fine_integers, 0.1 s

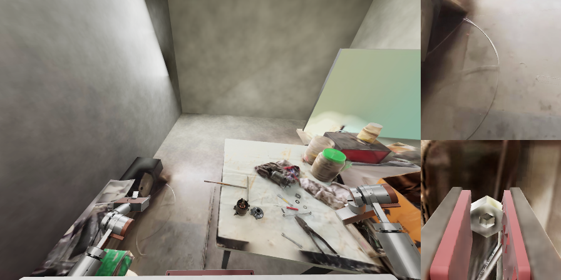R 372 -724 65, 6 -58 -81, 8 -81 59, 10. L 549 421 -15, 75 1 -66, -1 -100 -3, 84. Base. Camera 58 -2 801, 80 0 -61, -1 -100 0
37181,-72405,6538,25110,1198,397,1045,54949,42069,-1484,-28445,310,-12880,8400,0,0,0

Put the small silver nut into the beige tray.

37286,-73094,5469,25112,1195,415,0,54949,42069,-1484,-28463,299,-12866,8400,0,0,3
